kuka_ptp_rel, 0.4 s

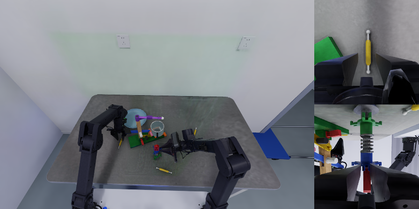R joints 14 106 46 -1 -68 -59, 279 -58 105, -7 96 -26, -100 -7 1, 14. L joints -11 133 110 -81 2 -3, 381 225 36, -28 2 -96, 12 99 -1, 31. Camera -75 -39 849, 70 1 -71, 2 -100 0

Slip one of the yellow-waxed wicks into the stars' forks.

R: GRIP(0.0)
L: PTP_REL {A1 -0.14, A2 -0.16, A3 -0.22, A4 0.10, A5 0.01, A6 -0.15}
L: GRIP(32.5)
